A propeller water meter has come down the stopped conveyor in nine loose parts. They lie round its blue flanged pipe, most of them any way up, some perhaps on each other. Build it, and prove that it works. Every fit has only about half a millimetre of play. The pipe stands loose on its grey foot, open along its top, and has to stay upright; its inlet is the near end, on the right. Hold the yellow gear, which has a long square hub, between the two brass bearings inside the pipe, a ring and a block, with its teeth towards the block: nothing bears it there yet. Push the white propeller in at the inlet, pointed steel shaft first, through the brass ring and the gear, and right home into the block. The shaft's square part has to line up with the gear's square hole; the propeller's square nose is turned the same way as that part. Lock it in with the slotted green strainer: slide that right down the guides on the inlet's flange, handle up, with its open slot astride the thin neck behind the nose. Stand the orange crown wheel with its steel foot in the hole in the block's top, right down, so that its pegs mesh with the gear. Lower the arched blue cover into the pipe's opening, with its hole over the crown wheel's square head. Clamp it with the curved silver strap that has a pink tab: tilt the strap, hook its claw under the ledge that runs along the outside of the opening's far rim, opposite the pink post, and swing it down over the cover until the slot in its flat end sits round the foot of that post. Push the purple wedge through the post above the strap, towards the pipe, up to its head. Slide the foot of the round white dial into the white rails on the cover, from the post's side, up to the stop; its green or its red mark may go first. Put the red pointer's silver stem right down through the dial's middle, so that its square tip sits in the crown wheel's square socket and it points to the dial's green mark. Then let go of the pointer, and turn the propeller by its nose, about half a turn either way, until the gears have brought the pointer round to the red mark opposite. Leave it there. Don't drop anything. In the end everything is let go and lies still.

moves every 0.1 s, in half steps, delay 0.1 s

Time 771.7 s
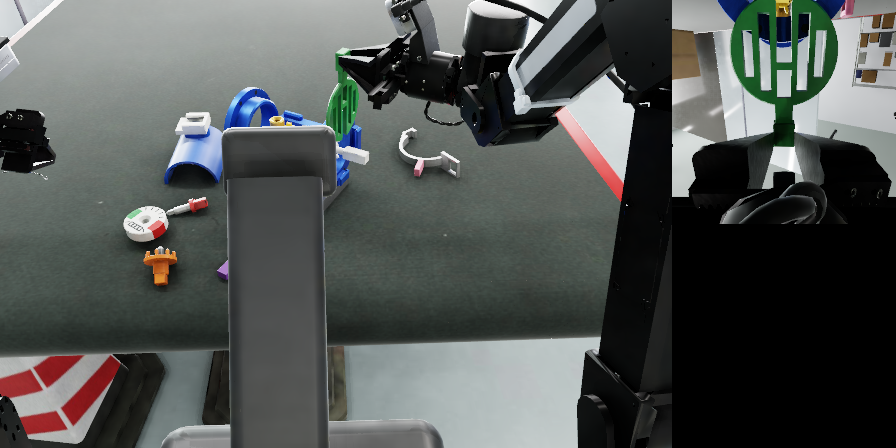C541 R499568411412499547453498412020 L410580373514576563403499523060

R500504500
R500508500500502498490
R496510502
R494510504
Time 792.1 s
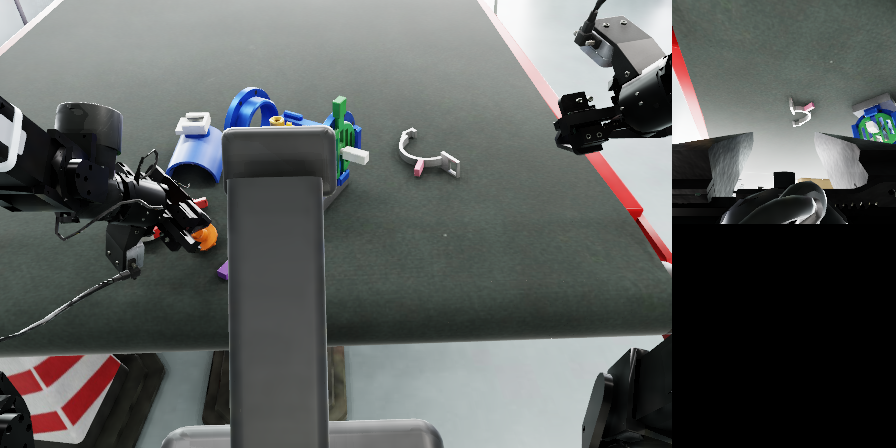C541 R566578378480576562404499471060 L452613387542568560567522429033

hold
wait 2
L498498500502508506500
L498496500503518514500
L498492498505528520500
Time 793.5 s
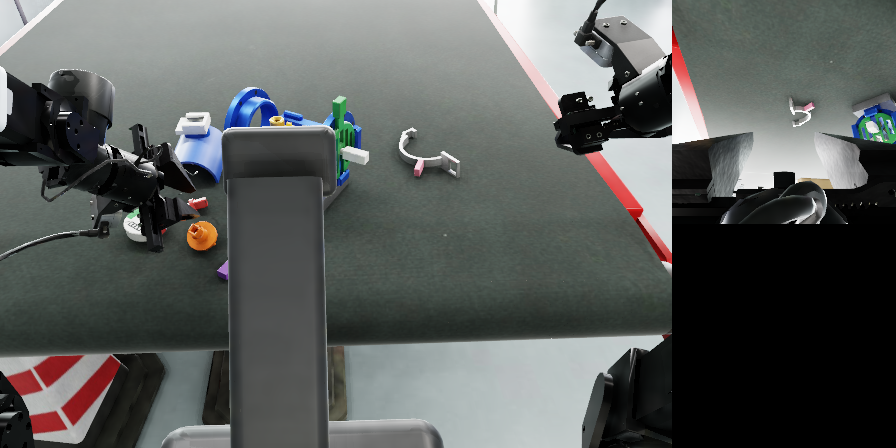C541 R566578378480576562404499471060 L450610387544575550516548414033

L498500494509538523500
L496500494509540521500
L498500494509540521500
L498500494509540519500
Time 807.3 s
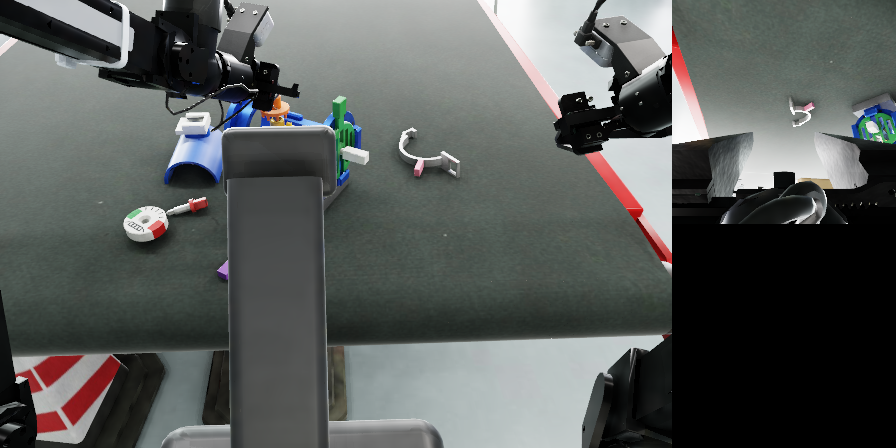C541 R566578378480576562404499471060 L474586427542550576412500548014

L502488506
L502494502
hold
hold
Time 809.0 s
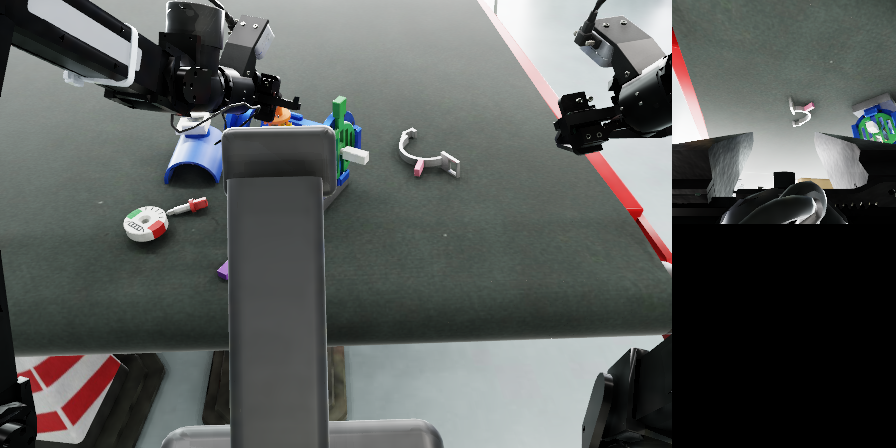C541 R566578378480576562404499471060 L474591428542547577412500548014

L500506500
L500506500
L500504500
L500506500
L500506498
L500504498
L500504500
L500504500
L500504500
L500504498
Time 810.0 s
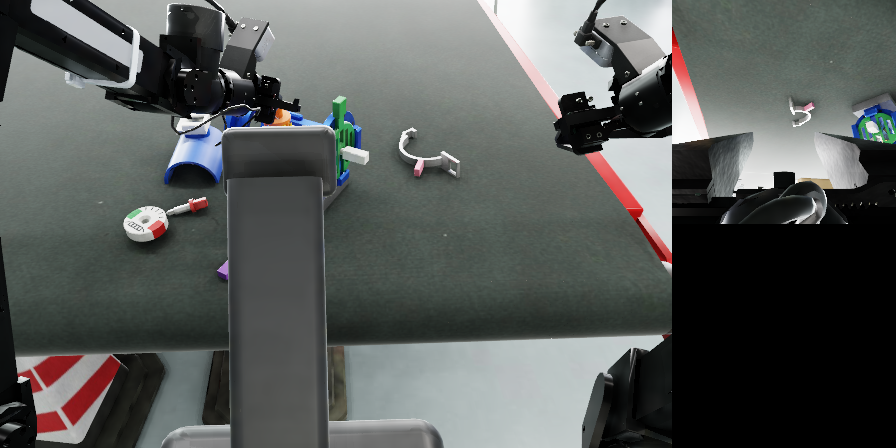C541 R566578378480576562404499471060 L474591428542547577412500548014

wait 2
L500502500500500500514
L500498500500500500512
L500498500500500500509
L500492500
L491484487
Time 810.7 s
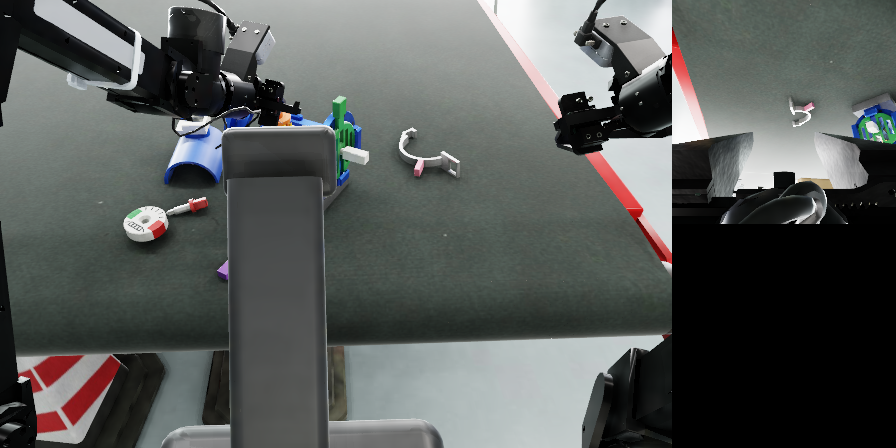C541 R566578378480576562404499471060 L474592428542548577412500548024

L484476473
L462462472500496500500
L441456475496494500500
L453468483496494500500
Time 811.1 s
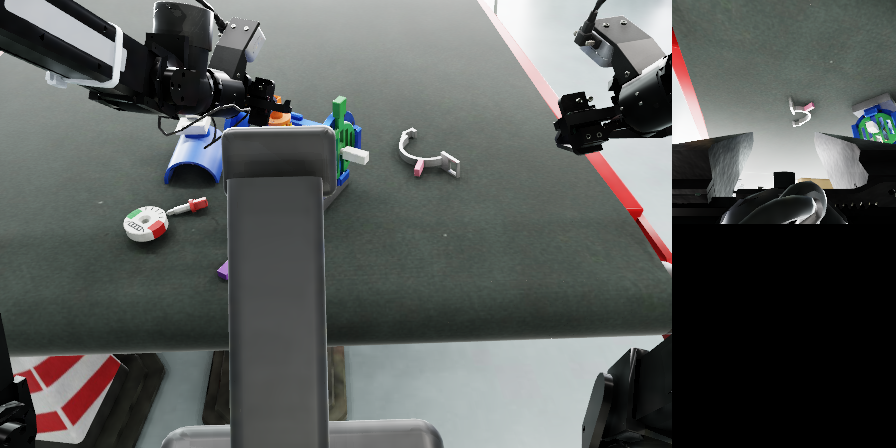C541 R566578378480576562404499471060 L468587424540549577411501546024

L448484499490490501500
L441492511484488503500
L427488520484484505500
L424496524480482505540
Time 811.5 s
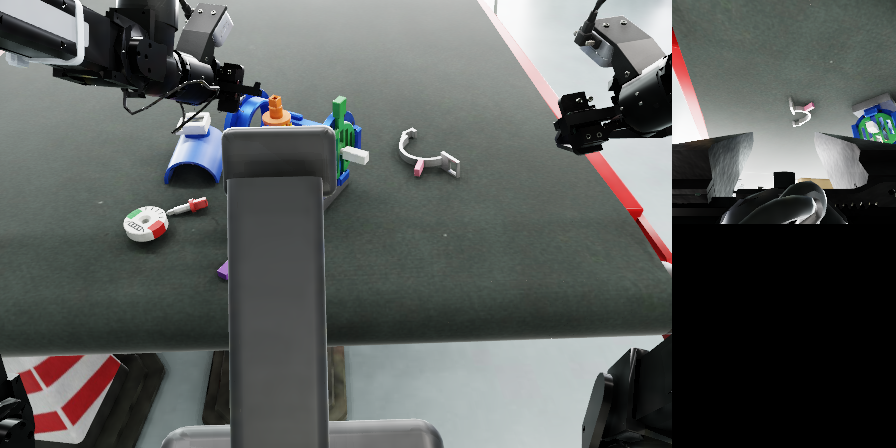C541 R566578378480576562404499471060 L456585425533556576408503539024

L428506524478480507540
L437508520480482505534
L439514522478480505516
L438518530476476507506
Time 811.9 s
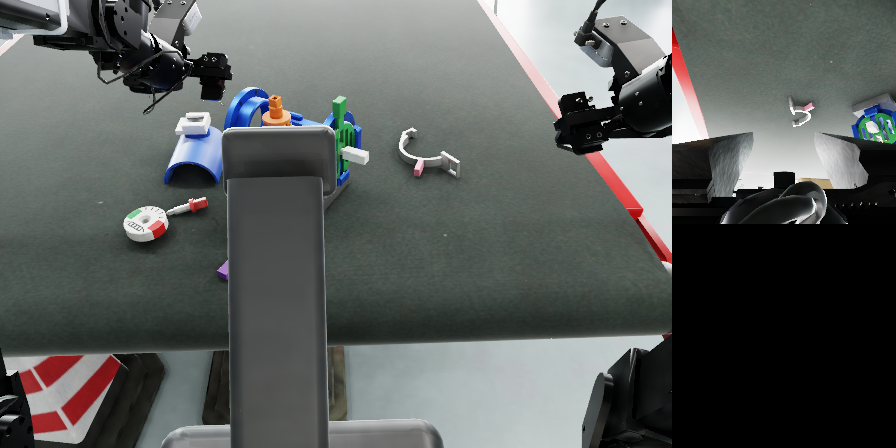C541 R566578378480576562404499471060 L444587431523567571404504528071

L453516519482480505500
L459526520480478507500
L458532532476476507500
L467524520482482505500
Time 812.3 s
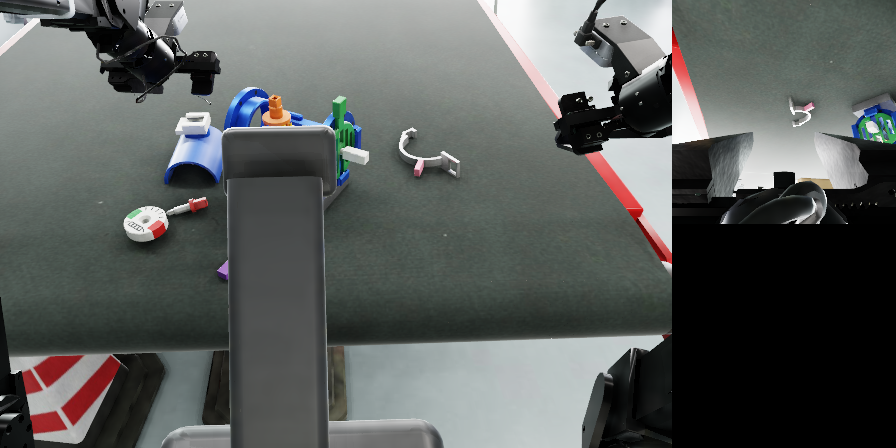C541 R566578378480576562404499471060 L436593437511577563401502514072

L475532513482482505500
L481530523484480505500
L485532521484482505500
L491532512488488503500
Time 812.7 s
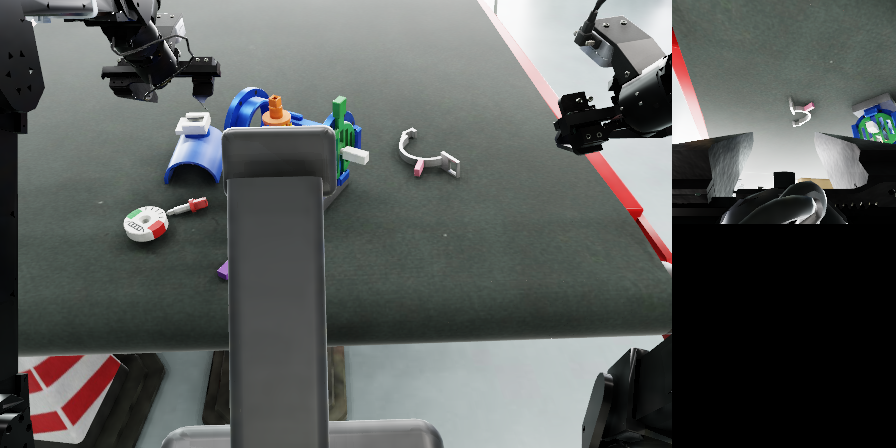C541 R566578378480576562404499471060 L432601441502584554400500503072

L495522510494492502500
L497516512498494502500
L497512510
L497508510498496502500
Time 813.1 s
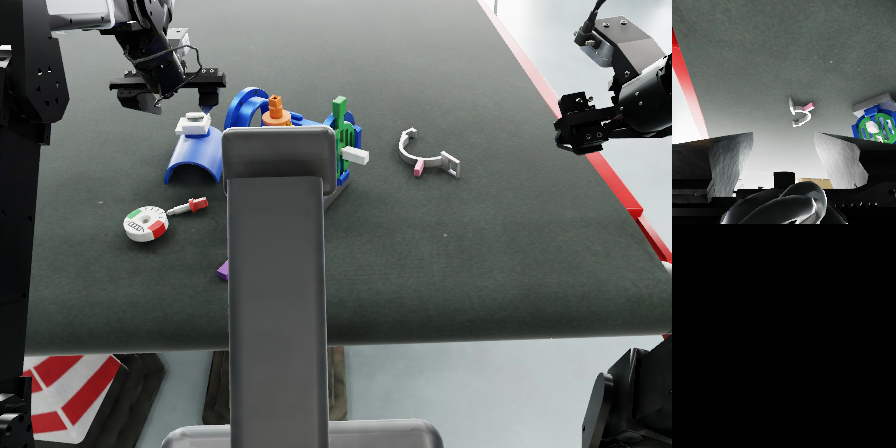C541 R566578378480576562404499471060 L432606442500586551400499501072

L497506510
L496506508
L498508506500496502500
L498506506
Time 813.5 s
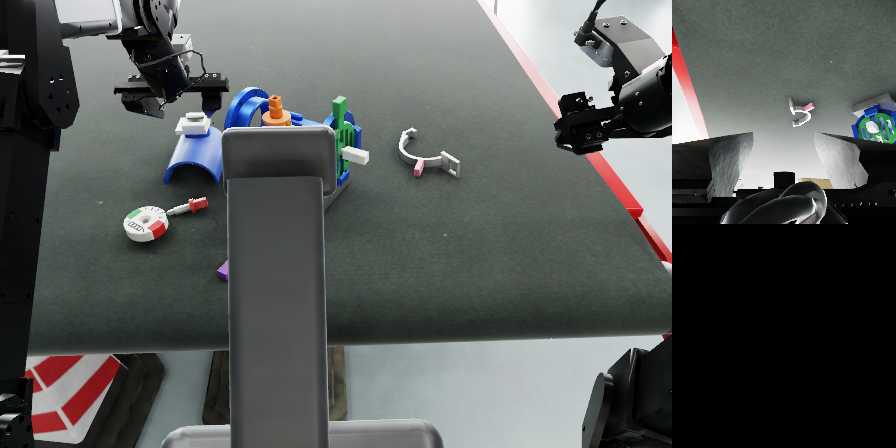C541 R566578378480576562404499471060 L432608444499586550400499500072

L498500506
L496494506
L496492504
L496492502
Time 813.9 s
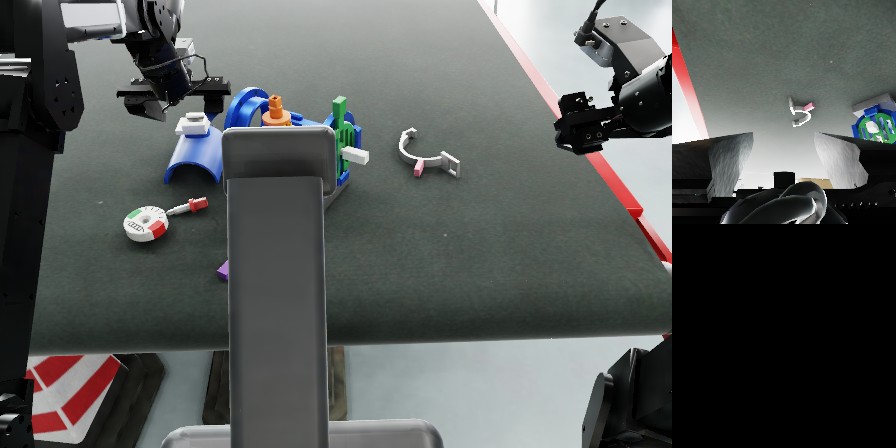C541 R566578378480576562404499471060 L433609444498587550400498500072

L496492502
L496492504
L496494502
L498494502
L498496500
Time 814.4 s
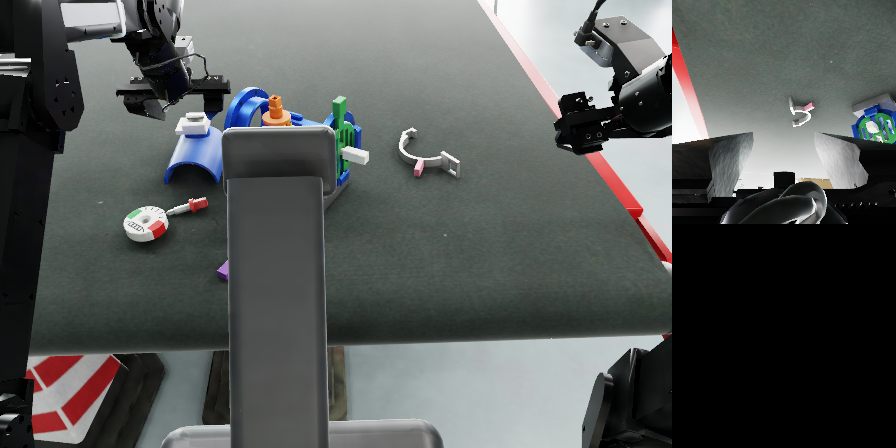C541 R566578378480576562404499471060 L432608444498586551400498499072

hold
hold
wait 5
L500514508
L501526516
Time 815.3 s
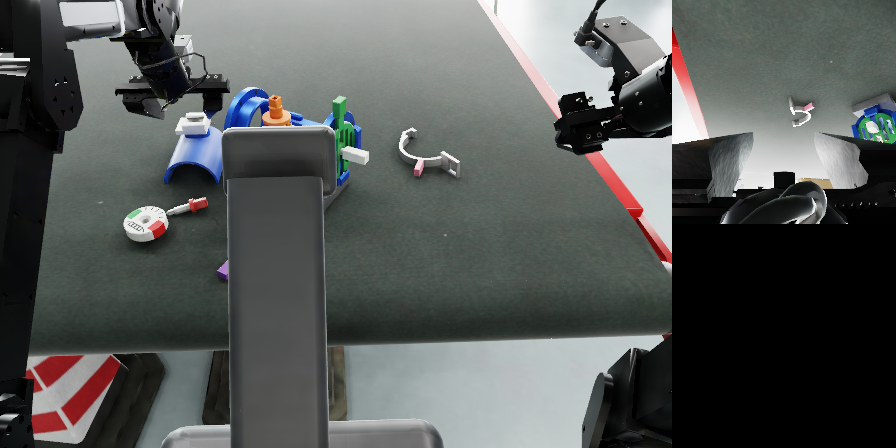C541 R566578378480576562404499471060 L432608445498586551400498499072

L501532518
L501534514
L499524512
L499518512
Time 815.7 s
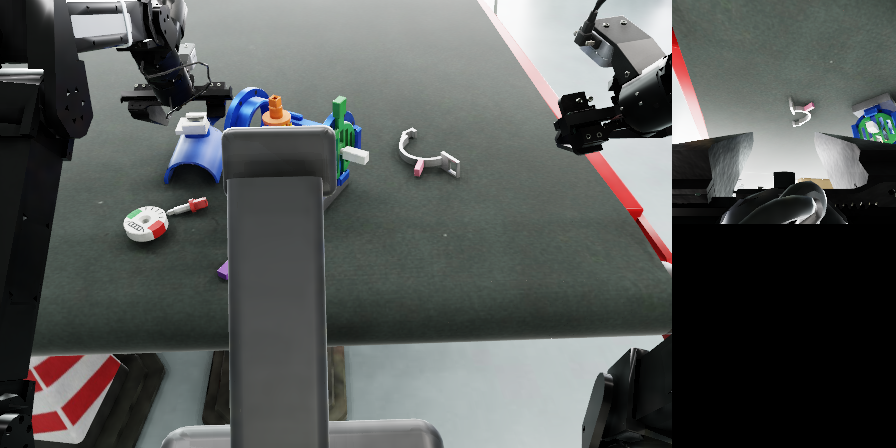C541 R566578378480576562404499471060 L432613447498586551400498499072

L499516510
L502516508
L502512506498500498460
L502508504498500498460
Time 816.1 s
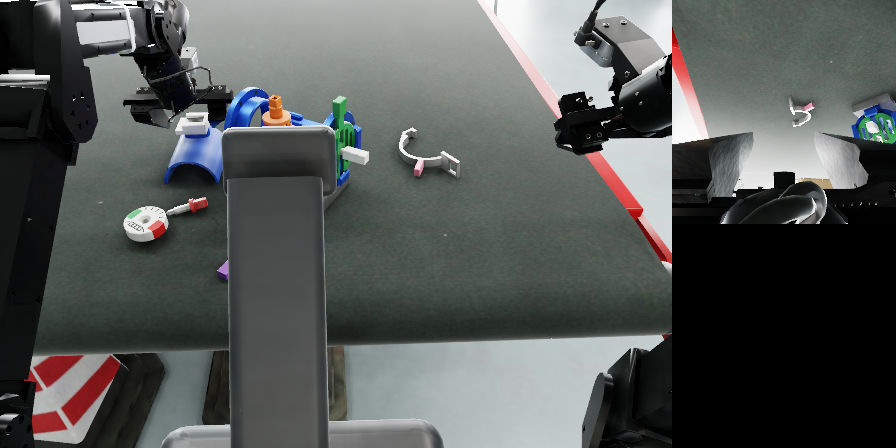C541 R566578378480576562404499471060 L432615449498586551400498499059

L500508500498500500460
L500508498498500500460
L500508498498500500460
L500508498498500500460
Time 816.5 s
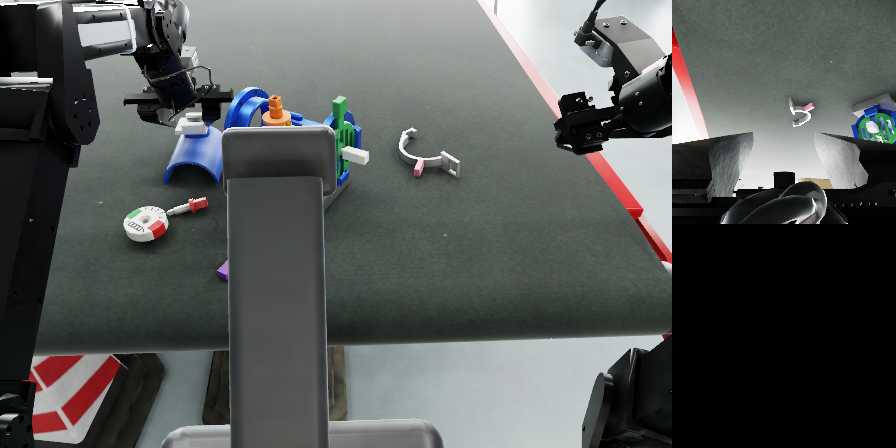C541 R566578378480576562404499471060 L432615449498586551400498498052

L500492496
L500474494
L501450488
L501428490
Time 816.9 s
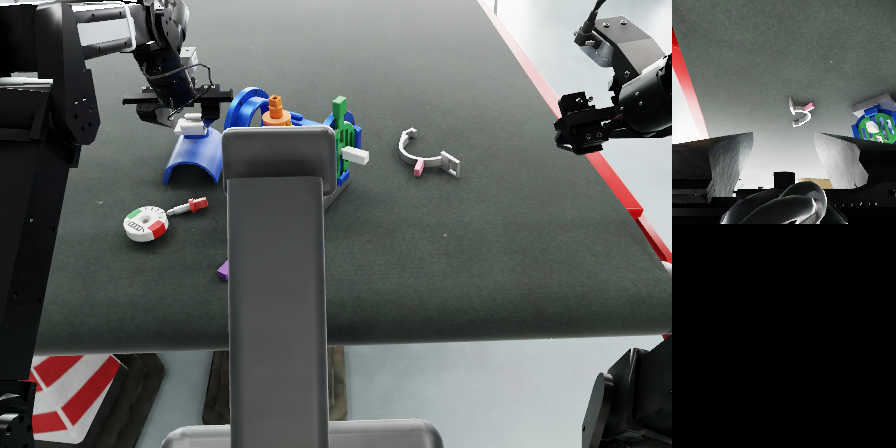C541 R566578378480576562404499471060 L432613447498588548400498498052

L500438496
L502458502506500500490
L502480504
L502486502
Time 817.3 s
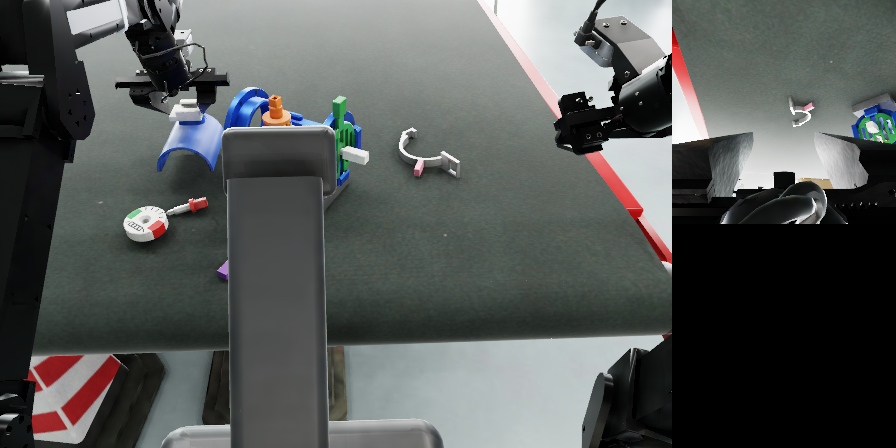C541 R566578378480576562404499471060 L432607446498588548400498498052

L502486506
L502488506
L502488504
L502488504
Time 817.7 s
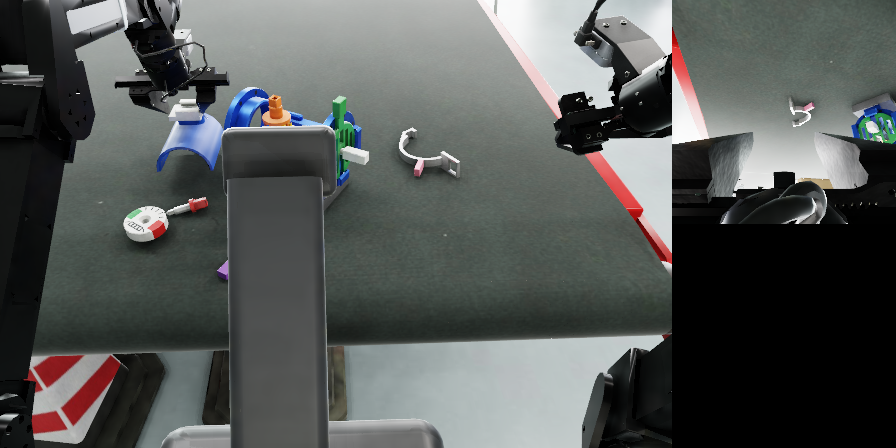C541 R566578378480576562404499471060 L432607446498587549400498498052

L502490504
L500494502
hold
hold
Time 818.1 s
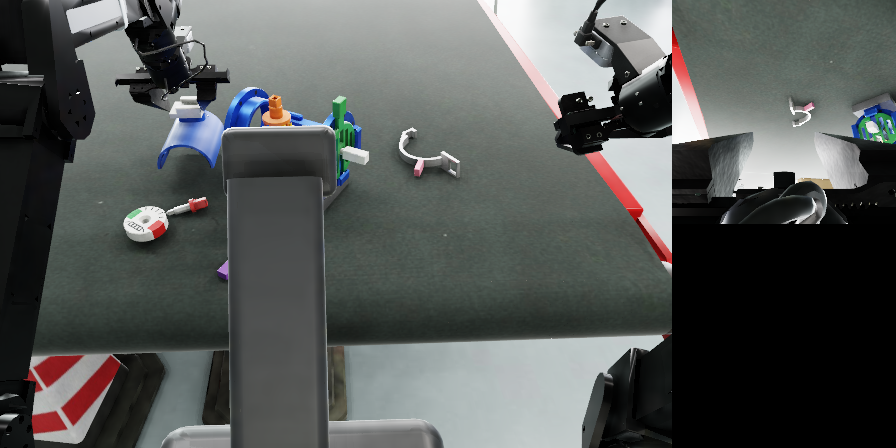C541 R566578378480576562404499471060 L432605447498587550400498499052

hold
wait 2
L488500495500488500490
L476500493500476498490
L467498490502466498490
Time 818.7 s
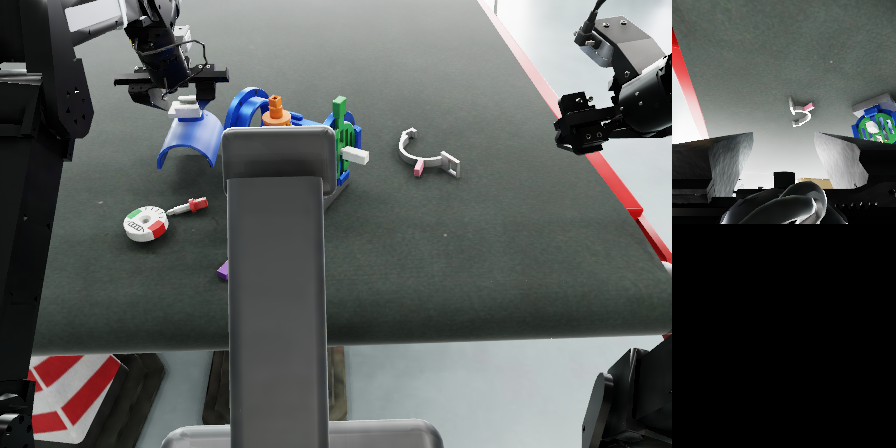C541 R566578378480576562404499471060 L431605446495587550400498492052

L459500488502460500490
L455500487502456500490
L455500485500456500490
L455500483500456500490
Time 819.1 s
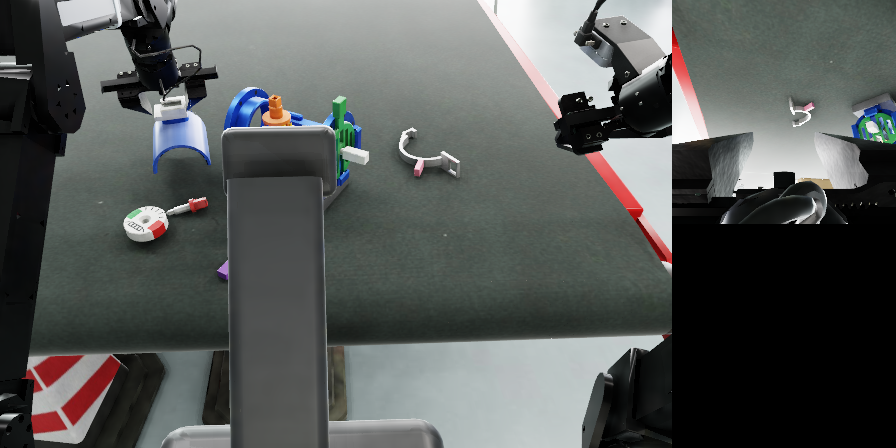C541 R566578378480576562404499471060 L424605443482586548405498468052

L455500481500456500490
L455500483500456500490
L455500483500456500490
L459516484498462500490
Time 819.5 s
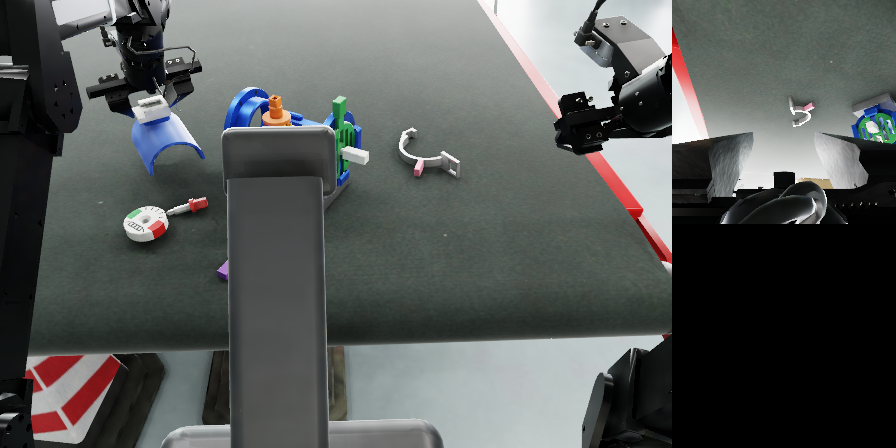C541 R566578378480576562404499471060 L416603440469585542419500442052

L465532482496466500490
L479540487496480502490
L488536493498490502490
L494532498
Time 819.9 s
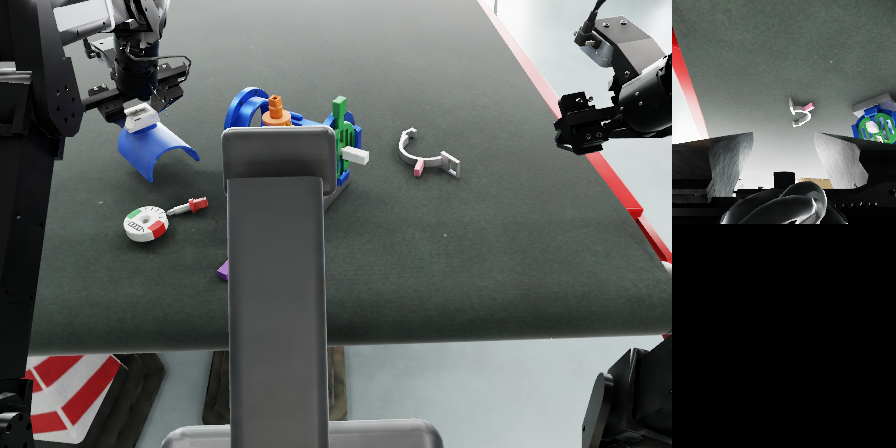C541 R566578378480576562404499471060 L413608438466586538426500433052

L494522500
L494520498
L494522498
L494520496
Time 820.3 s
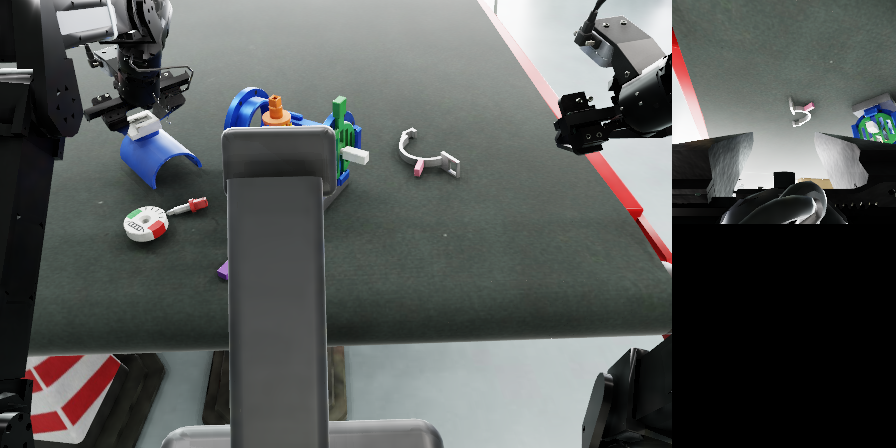C541 R566578378480576562404499471060 L413611439466586538426500433052

L494518498
L494522496
L494522496
L494522496
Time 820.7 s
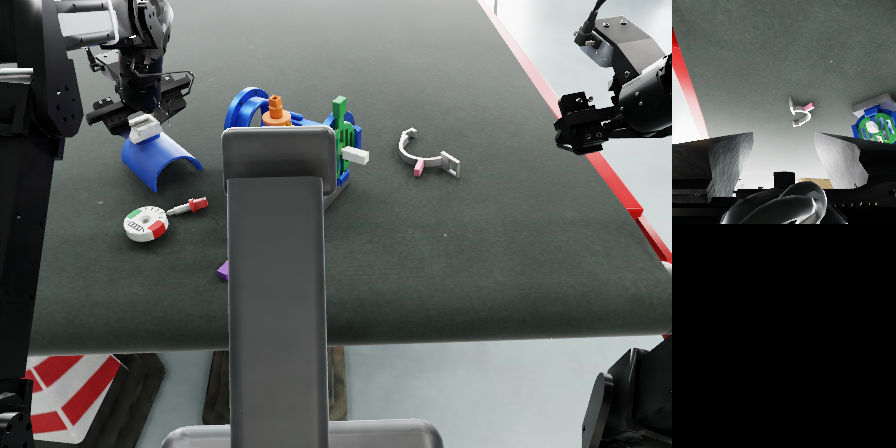C541 R566578378480576562404499471060 L413612439466586539426500433052

L494516496
L494514496
L494512494
L494512494
L494512494
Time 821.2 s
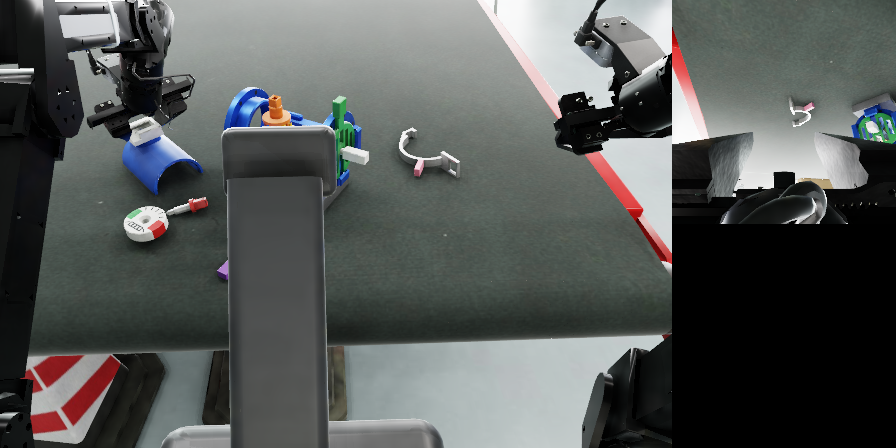C541 R566578378480576562404499471060 L413613439465586538426500433052

L494508496
L496506498
L498504498
hold
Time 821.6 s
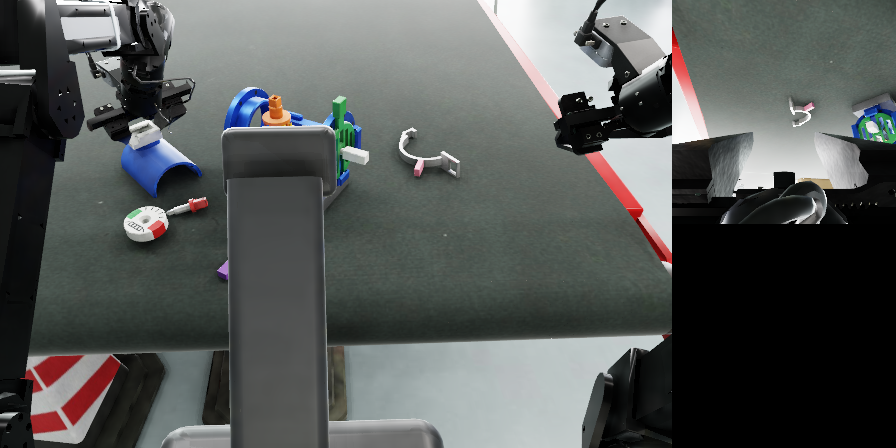C541 R566578378480576562404499471060 L412614438465586538426499432052

hold
hold
L500500498498500502514
L500500500500500500512
L500500502500500500510
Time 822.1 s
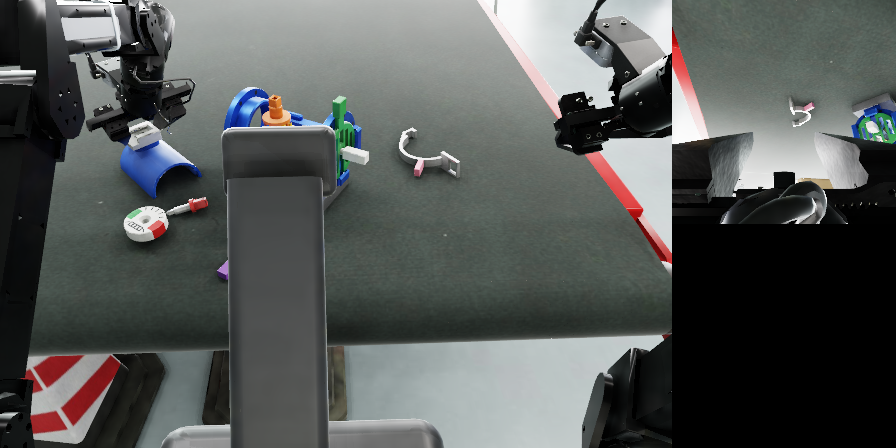C541 R566578378480576562404499471060 L412614438464586537427498432062

L502502500
hold
L502502498
L508488492
L515472485
